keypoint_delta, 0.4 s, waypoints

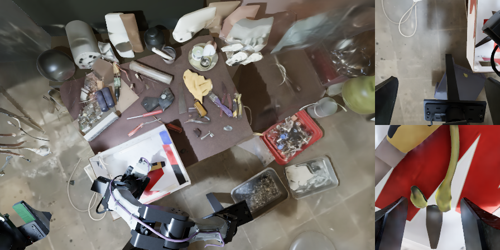R -228 965 -100, 14 97 22, 85 -1 -53, 52. L -410 584 -155, -20 87 44, 92 2 39, 87. Camera 990, 0 99 17, 100 0 0

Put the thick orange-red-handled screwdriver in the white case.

R545356512433470528458500573 L500500500
